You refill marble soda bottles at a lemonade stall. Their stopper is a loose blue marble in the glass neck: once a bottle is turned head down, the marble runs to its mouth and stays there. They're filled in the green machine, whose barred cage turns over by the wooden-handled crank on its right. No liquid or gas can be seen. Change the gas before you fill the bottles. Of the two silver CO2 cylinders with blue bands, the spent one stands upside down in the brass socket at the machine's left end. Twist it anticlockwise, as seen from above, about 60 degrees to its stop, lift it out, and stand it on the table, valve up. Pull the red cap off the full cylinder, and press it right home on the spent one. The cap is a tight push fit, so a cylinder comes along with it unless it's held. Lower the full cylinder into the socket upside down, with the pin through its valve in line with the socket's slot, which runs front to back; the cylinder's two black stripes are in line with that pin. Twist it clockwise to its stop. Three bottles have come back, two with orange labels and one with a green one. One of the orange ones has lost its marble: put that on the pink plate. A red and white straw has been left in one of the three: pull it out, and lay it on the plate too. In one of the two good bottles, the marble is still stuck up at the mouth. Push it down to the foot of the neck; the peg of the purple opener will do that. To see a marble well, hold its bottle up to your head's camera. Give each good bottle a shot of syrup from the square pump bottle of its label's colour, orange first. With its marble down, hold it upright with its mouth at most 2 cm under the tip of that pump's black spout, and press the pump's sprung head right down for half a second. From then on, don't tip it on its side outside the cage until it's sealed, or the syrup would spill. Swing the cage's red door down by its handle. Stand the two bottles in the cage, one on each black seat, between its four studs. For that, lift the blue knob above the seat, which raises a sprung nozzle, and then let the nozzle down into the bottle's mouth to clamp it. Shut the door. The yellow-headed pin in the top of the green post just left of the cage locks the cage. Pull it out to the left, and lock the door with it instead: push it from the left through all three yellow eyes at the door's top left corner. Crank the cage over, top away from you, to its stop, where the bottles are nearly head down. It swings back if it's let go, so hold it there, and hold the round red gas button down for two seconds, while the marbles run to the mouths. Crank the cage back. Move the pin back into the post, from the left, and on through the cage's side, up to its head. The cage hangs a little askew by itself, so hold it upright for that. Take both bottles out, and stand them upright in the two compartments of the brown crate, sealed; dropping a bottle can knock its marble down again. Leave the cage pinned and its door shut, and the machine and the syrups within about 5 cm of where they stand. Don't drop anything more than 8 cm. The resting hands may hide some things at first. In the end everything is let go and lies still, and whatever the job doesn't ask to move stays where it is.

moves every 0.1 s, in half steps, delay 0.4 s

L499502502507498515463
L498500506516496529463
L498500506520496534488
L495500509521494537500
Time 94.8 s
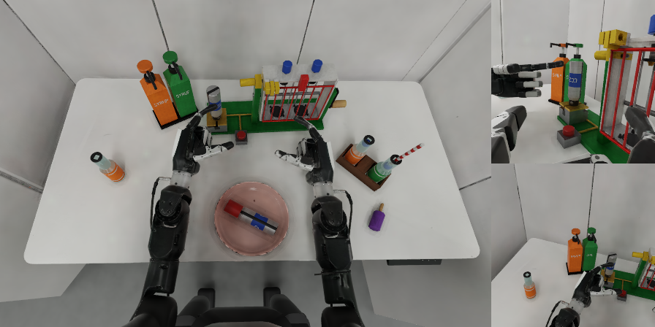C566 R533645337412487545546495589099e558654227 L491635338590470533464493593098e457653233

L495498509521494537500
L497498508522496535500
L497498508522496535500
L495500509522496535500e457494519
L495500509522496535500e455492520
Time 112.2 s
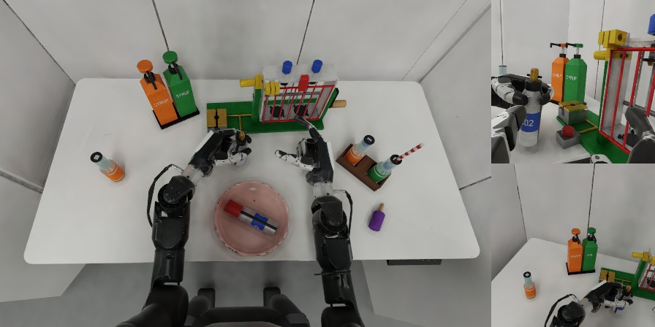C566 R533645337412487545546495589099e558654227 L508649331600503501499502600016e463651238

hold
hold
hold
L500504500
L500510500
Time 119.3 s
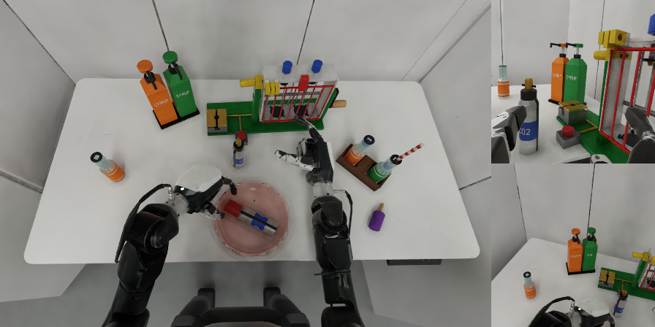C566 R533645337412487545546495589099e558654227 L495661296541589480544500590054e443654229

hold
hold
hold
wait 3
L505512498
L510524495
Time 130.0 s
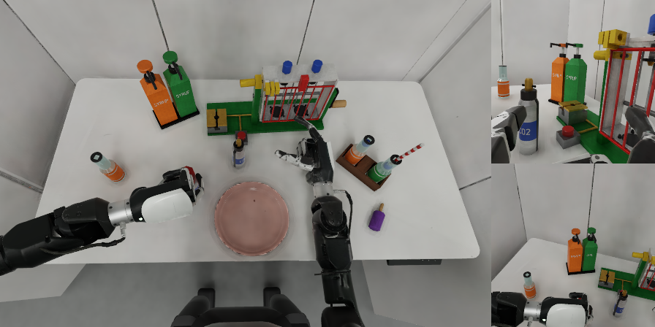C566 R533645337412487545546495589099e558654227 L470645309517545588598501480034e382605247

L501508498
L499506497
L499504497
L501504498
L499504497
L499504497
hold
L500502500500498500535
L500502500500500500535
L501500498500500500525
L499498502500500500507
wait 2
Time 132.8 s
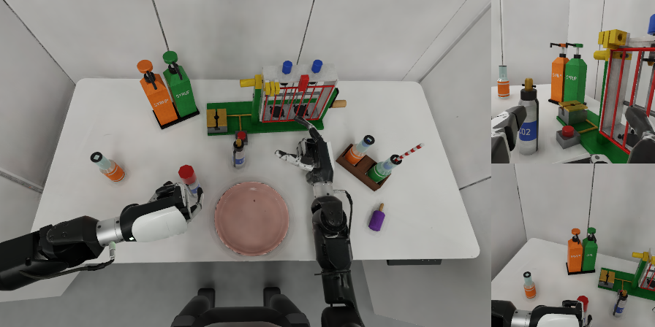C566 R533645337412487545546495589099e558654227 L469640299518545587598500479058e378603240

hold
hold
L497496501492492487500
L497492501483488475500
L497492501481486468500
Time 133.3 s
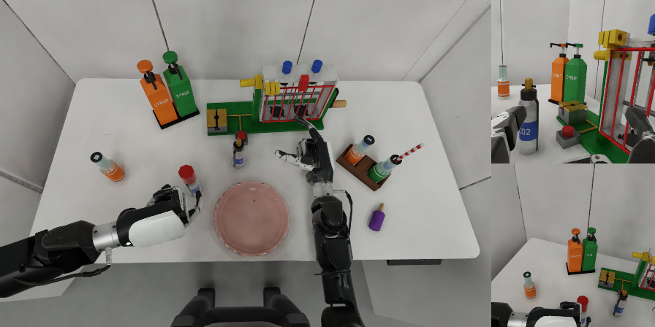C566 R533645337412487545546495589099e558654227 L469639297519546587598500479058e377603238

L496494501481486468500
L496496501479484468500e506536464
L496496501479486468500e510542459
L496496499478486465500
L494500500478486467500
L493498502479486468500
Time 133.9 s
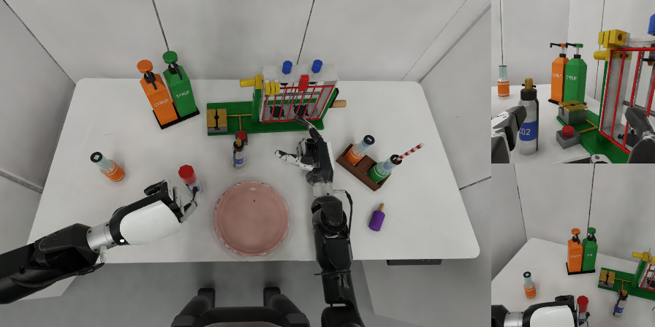C566 R533645337412487545546495589099e558654227 L468637297520553582597477491058e377605234

L492498504480486466500e519546458
L492498504480486466500e523552451
L490502503478484465500
L491502501478486465500
L490502503480486466500
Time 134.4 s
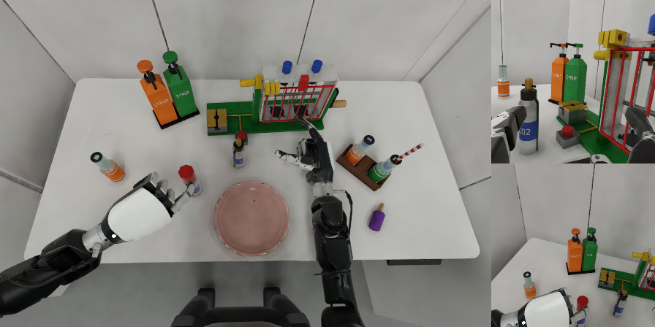C566 R533645337412487545546495589099e558654227 L467636297528561574586450509058e379612227

L488500504482486466500e529542457
L488502504480486466500e533546454
L488504504479486463500
L488504504480486466500
L488504504480488466500
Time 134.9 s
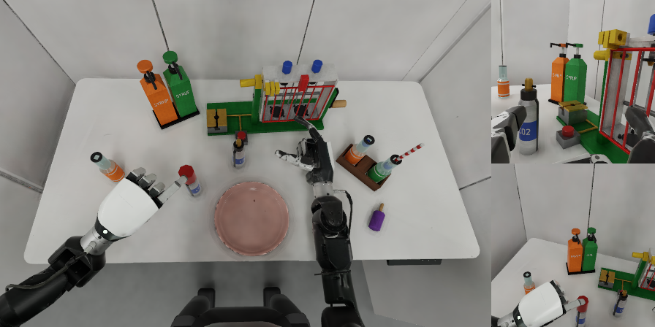C566 R533645337412487545546495589099e558654227 L465635299539564566564430530058e384621218

L488504504481488464500e534536463
L485506506482486466500e539538460
L486508504481486464500
L489512502481488464500
L489512502482488466500
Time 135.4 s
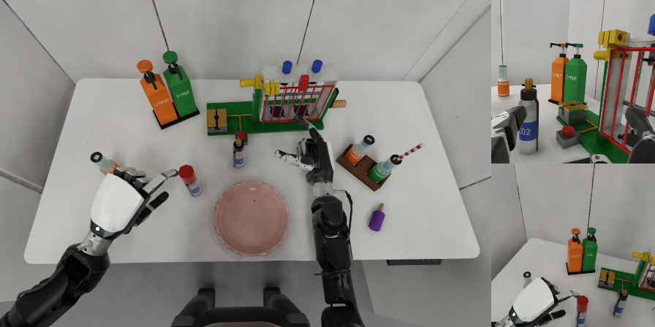C566 R533645337412487545546495589099e558654227 L463635299551562559540422547058e389628212

L490510503483488464500
L490512505481488464500e539530471
L490516503481488464500e544530471
L491516501481490464500
L493520502481490464500
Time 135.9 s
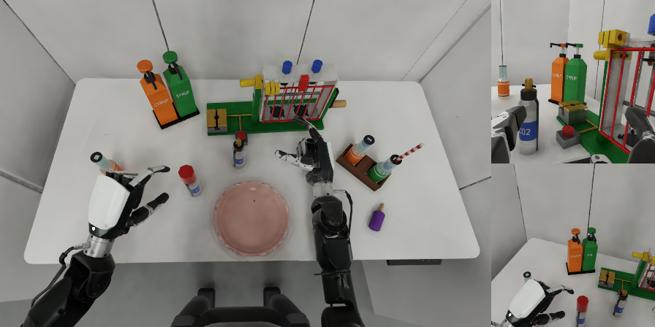C566 R533645337412487545546495589099e558654227 L460636300563554555511423563058e396635205

L495520502483490464500
L499524502481490464500
L500524500481492464500
L502526501483492464500
L501528503482492466500e547522480
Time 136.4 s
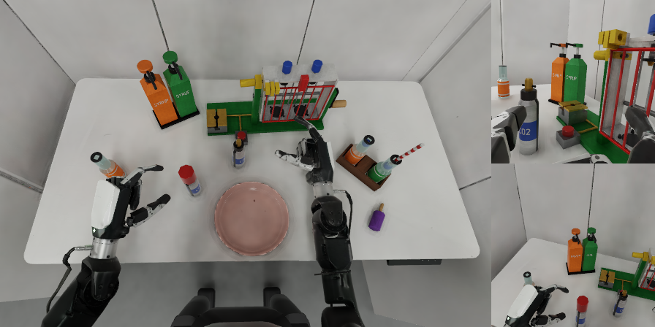C566 R533645337412487545546495589099e558654227 L459640301575540553480438576058e405640200

L502528501481492464500e549522481
L504528499481490462500
L504530499481492464500
L506532500481492462500
L506532500481492464500
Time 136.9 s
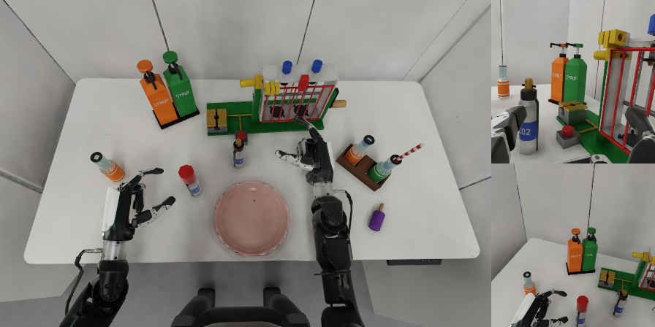C566 R533645337412487545546495589099e558654227 L459644301581526552461457582058e412644196

L509534499481492464500
L513524505488494475500
L516516508492496487500
L516508510495498490500
L516508510496498492500
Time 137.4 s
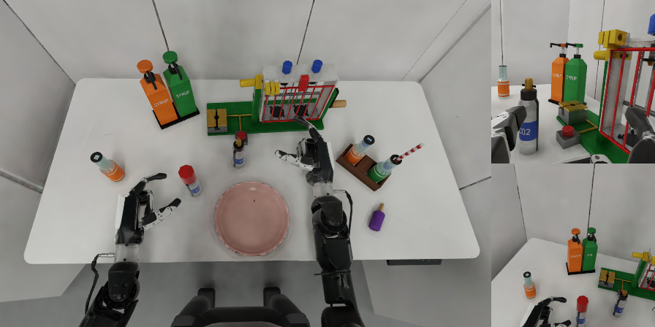C566 R533645337412487545546495589099e558654227 L460650301583508555446486583058e421648193

L515506512496498492500
L515506512496498492500
L516506510496500492500
L510504508
L505504504
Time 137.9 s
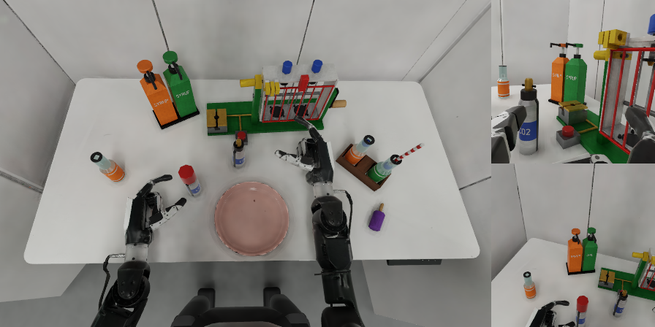C566 R533645337412487545546495589099e558654227 L463653303582502557443497582058e427650193

L504502501
L504502501
hold
hold
hold
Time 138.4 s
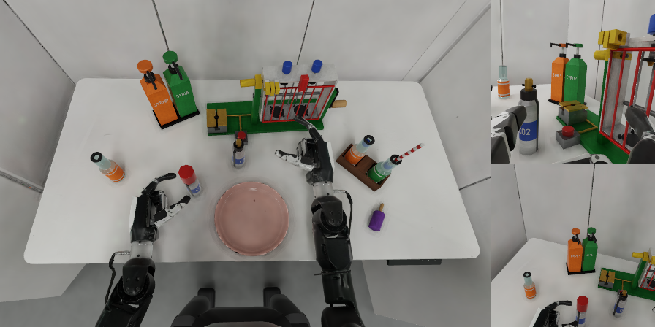C566 R533645337412487545546495589099e558654227 L465654304582500557443500582058e429651195

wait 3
L517500512
L531500521
L536498525
L522496516
L516496514
L516498514
L519498513
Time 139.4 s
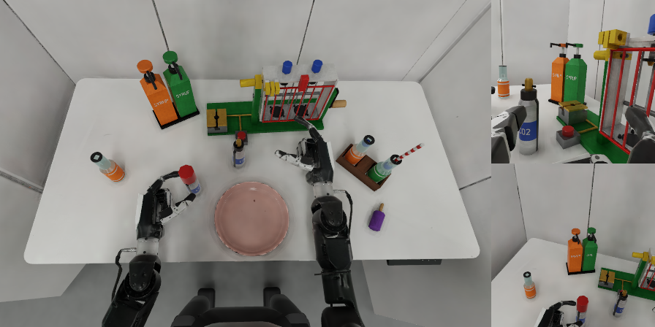C566 R533645337412487545546495589099e558654227 L469655307582500557443502582058e432652198

L516498510
L512498508
L511498510
L513498511
L512498508
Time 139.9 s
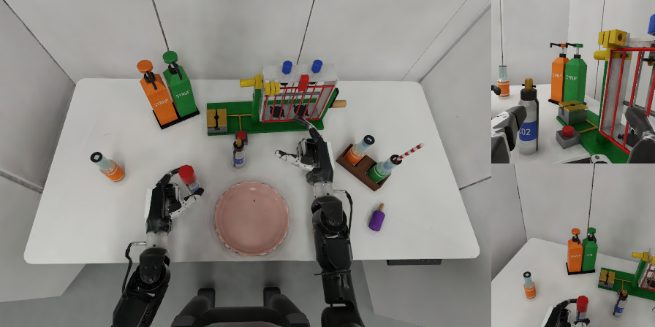C566 R533645337412487545546495589099e558654227 L473654309582500557443501582058e435653201

L507498504e495500509
Le491500508
hold
hold
L496502501
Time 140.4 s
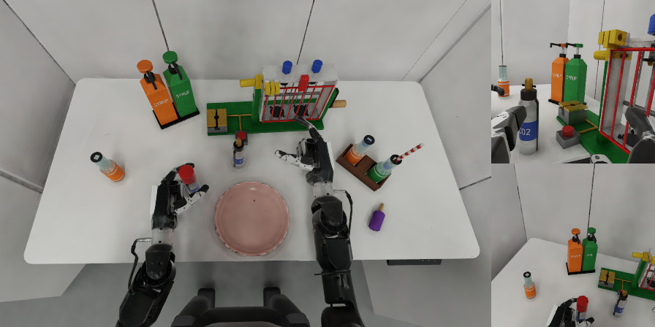C566 R533645337412487545546495589099e558654227 L476654311582499557443501582059e437654203

L496502501
hold
hold
hold
hold
L500498500500500500460
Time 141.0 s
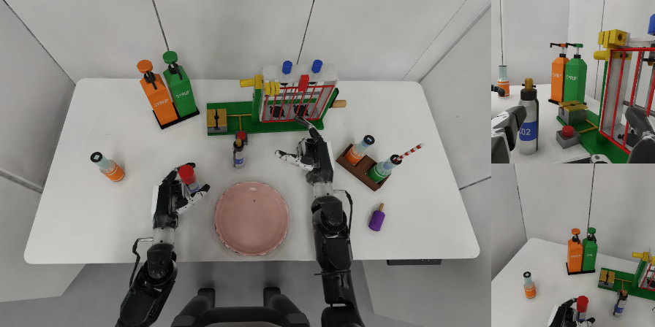C566 R533645337412487545546495589099e558654227 L476654312582500557443501582059e436654204

L500500500500500500460
L500500500500500500464
L500500500500500500481
L500498500500500500487
L500500500500500500487
L500500500500500500487
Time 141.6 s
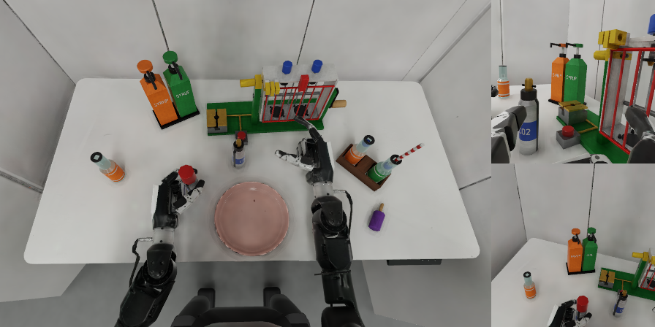C566 R533645337412487545546495589099e558654227 L476654312582500557443501582017e436654204

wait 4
R477482500501490496464 L500488500
R452464498501482492464 L500474500
R439450498503476491488 L500464500
R427436498506472489500 L502448511510504497490
R418432497505468487500 L503434522515510494490
R421432496505468487500 L502436530514514496490
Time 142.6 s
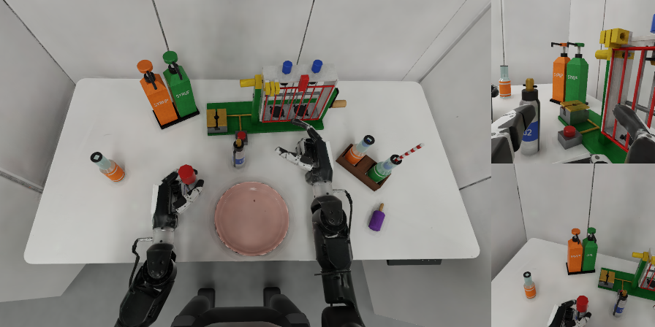C566 R531644337410489543543496590071e558653228 L476654311582501557443502582017e436654204

R430436495504472489500 L503442535513514498490
R441444494503476491500 L503450535511514498490e457490557
R429442491502472488500e599450593 L503446541507516498490e448486571
R416436486499468485500e647406633 L503436547506520502490
R421458483502468471500 L505430548501518504490
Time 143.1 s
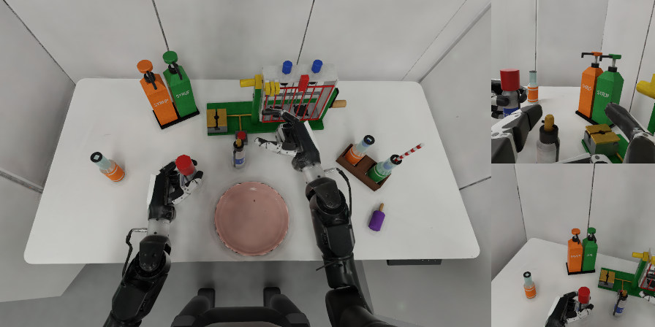C566 R512630336402498519519492598063e564649241 L477644316586496550450500586017e431653211

R434470484503472472500 L505430542500514506490
R444474485500478481500e537414589 L505436534501512504490e414442595
R469486492502488488500 L502458520504508508490
R476492496503492492500 L499474510508504507490
R473498493498494495500e500470530 L501484503
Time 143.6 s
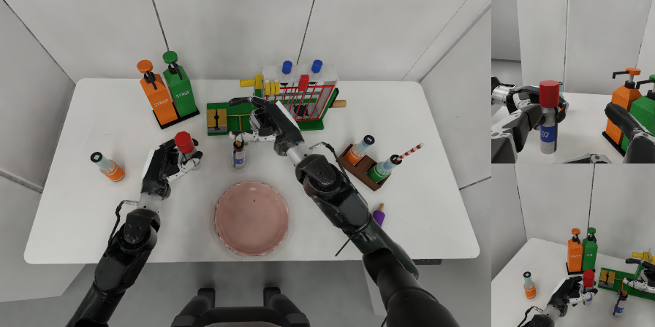C566 R496619333400505496496495600063e580637260 L478635324592496539461504592017e423650225

R472502490497494497500e502468532 L502490501e470476519
R475500493499496496500 L502490501e464470526
R484500499499498496500 L499492502
R484500497e502472524 L497492503
R482502496499496497500e504468525
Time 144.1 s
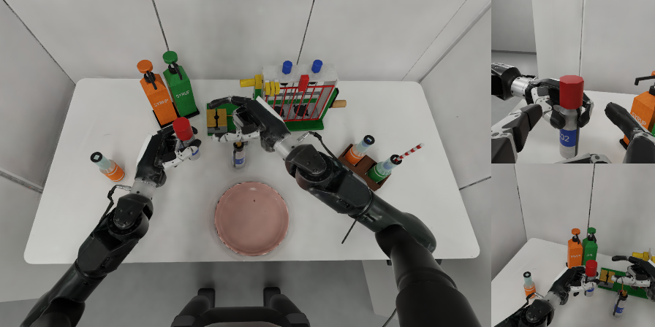C566 R487617330402511486486499599063e584626271 L478630327593498535465503593017e412643236

R484502497501496496500 Le468470525
R487500500499498496500 Le462462529
R492500499e504470520
R496500501e507472517
hold
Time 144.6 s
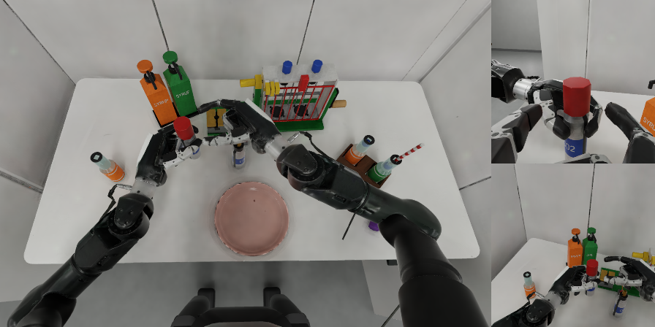C566 R483618328402513483482500598063e584621276 L478629327594497535465502594017e409640238

R503498503
hold
hold
hold
hold
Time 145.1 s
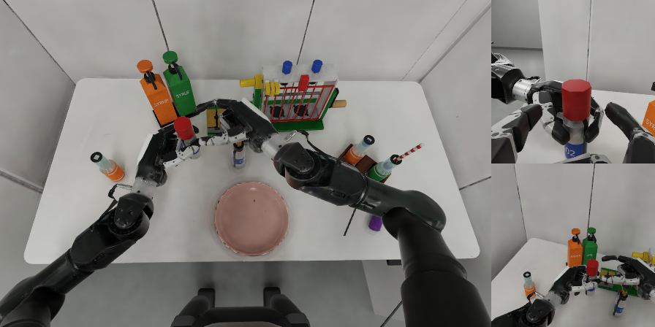C566 R481617328403514482481501598063e584617279 L478629327594498535465501594017e405637241

hold
R484502499
R470504496
R467506493
R467506491e482478521
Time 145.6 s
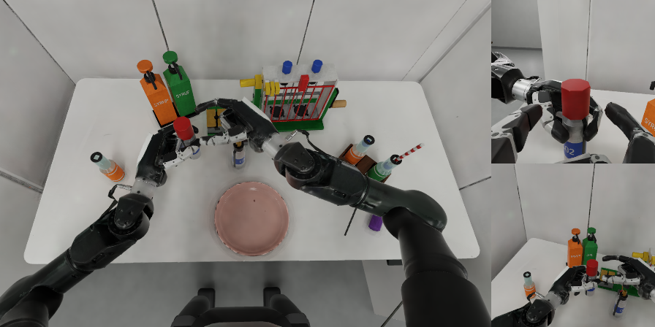C566 R481617328403514482482501598063e584617279 L478629327594498535465501594017e404636242

R476506496e489468526
R478502497
R487500500
R487502500
R482504496e490476518
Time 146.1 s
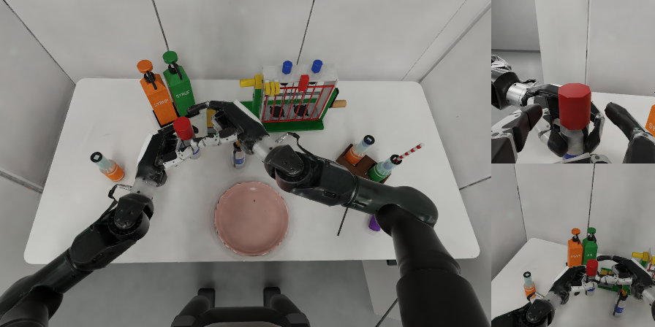C566 R476618327402513482482502598063e580616281 L478629327594498535465501594017e404636242

R480504495e488472521
R485500495
R492498499
R496500499
hold
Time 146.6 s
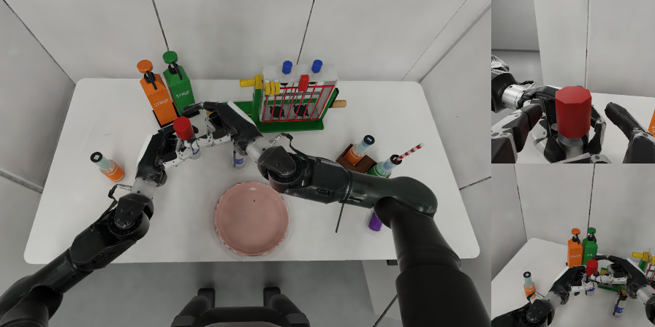C566 R473619327402513482482502598063e578612285 L478629327594498535465501594017e404636242

hold
hold
R498502499499500502460
R498502499499500502460
R498500499500500500466
R498500499500500500471
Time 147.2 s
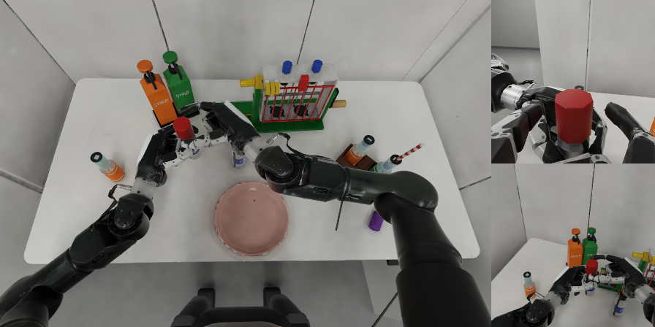C566 R472619327403515482482501598063e578610286 L478629327594498535465501594017e404636242

R499500497500498500471
R501500498500500500471
hold
hold
hold
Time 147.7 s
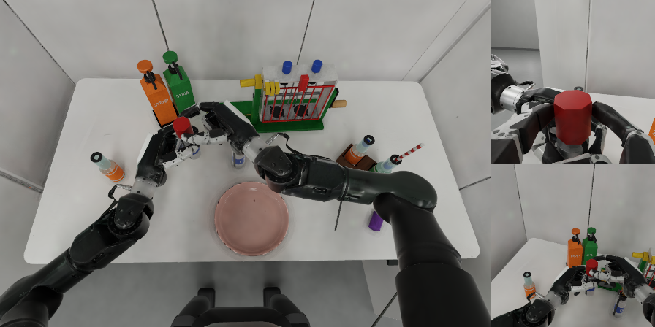C566 R471619327403514482482501598033e577610286 L478629327594498535465501594017e404636242

hold
R500492500
R500486500
R498480499
R497476497e502466518
R497468497e504458520
R497458497
R494444498
R494434498 L500506500
R496452499e500458517
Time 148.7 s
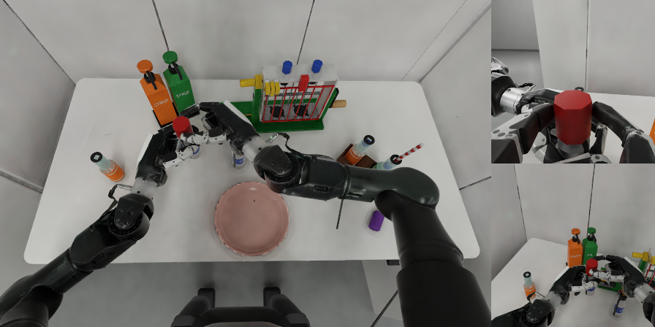C566 R471618327403515483483503599033e577608288 L478628327594497534466501594016e404636242

R499476502e501472511
R501492503
hold
hold
hold
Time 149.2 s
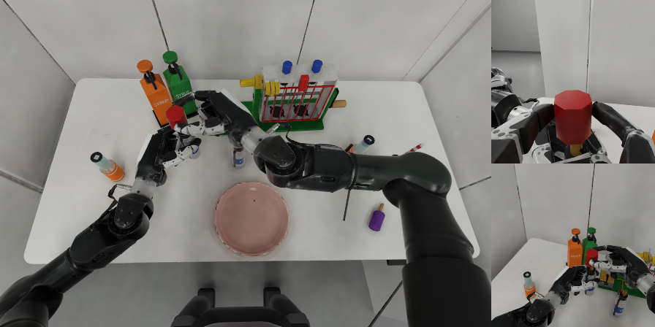C566 R470607326403513482482501598033e577600291 L478629328594498535465501594015e404636242

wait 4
R504498501501498503490e504506495
R511500504502496507490e514530484
R528506510502494511490e524560466
R551522518500498513490e536584445
R578546527499502508490e544600426
R598568529497506503490e545602412
R611588528492510499490e544596403
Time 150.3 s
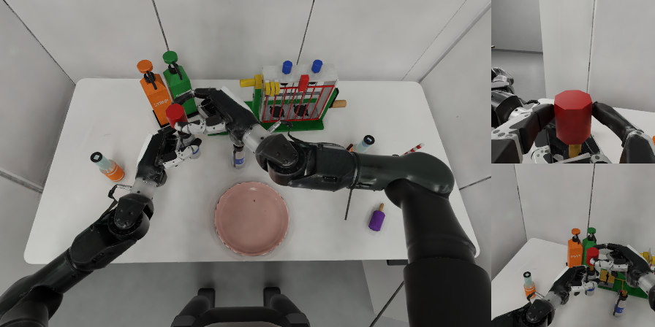C566 R471606326403511479479498598033e579602289 L478629327594498535465501594015e404636242

R611596521491512497490e539582405
R597590514489512494490e530562419
R568568506489508494490e519540443
R533538503492504497490e508520471
R510514501
